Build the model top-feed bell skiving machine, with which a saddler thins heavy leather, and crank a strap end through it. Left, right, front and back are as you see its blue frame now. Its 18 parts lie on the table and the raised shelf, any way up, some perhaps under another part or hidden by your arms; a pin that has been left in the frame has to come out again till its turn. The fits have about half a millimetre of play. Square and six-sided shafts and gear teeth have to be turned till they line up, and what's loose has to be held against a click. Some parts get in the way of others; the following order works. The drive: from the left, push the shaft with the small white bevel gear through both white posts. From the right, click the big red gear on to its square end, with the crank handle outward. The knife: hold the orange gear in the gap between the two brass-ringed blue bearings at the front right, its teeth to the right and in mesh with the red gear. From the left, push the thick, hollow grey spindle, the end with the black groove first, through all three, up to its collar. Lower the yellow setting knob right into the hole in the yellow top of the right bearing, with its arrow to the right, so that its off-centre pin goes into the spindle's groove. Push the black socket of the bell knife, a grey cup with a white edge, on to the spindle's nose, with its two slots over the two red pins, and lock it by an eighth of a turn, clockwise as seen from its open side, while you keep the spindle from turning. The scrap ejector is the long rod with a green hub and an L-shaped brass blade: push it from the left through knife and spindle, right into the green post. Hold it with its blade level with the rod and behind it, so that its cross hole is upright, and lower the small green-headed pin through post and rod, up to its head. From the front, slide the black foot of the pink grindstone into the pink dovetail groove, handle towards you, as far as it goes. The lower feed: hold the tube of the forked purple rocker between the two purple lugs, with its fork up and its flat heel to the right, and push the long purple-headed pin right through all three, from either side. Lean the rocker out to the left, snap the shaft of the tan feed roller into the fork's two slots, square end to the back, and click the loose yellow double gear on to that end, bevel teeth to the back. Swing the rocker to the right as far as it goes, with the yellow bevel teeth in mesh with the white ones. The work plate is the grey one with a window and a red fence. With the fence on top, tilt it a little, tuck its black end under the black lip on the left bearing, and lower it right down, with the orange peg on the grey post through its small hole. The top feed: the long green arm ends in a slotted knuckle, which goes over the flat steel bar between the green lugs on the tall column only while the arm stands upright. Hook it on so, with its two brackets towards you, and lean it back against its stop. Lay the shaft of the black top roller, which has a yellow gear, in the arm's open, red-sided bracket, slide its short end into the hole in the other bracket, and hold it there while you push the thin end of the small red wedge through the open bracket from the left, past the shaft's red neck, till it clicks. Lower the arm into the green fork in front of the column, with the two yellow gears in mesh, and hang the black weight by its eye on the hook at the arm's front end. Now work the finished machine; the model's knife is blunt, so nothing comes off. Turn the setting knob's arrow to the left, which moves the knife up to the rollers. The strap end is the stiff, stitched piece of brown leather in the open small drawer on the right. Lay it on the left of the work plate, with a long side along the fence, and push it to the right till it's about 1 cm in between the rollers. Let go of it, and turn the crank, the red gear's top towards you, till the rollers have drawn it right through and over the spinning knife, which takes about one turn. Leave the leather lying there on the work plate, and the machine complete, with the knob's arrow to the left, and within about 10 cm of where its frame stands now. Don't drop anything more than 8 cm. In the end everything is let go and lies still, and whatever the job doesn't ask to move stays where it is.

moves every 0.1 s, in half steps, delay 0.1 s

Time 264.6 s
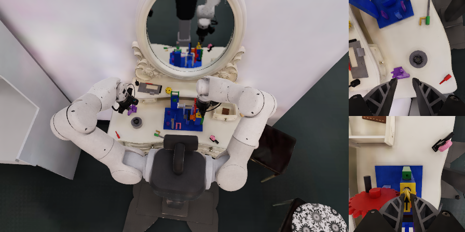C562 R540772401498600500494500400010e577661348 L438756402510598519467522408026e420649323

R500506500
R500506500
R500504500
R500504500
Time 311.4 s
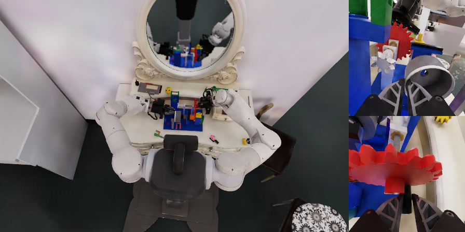C562 R542791424451583527506472596015e610732337 L506790411596526489494482402001e424715366

R498504498484500501500
R498502498484500501500
R500500500492500501500
hold
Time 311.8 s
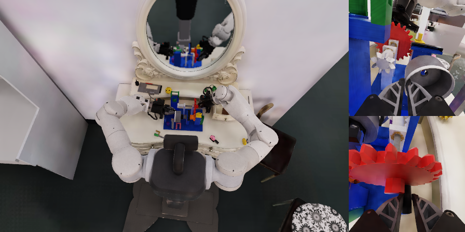C562 R542791423450585519506481598015e608731340 L506790411596526489494482402001e424715366

hold
hold
R500502498494500500500
R500502498490500501500
R498502498488500501500
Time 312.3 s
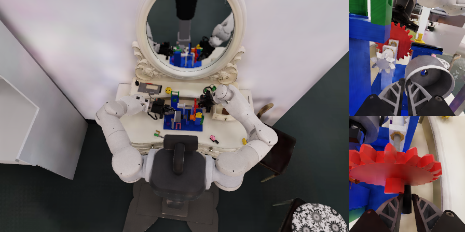C562 R542791423450585517506484599015e607731341 L506790411596526489494482402001e424715366

R500502498488500499500
R500500500492500499500
hold
hold
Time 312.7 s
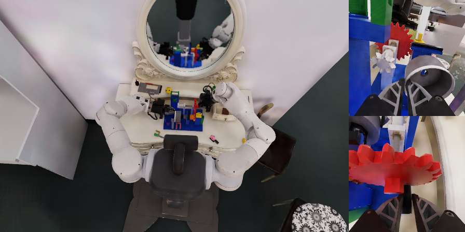C562 R542791422450586511506490599015e605731344 L506790411596526489494482402001e424715366

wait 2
L502500500
L504500500
L506500500
L506500500
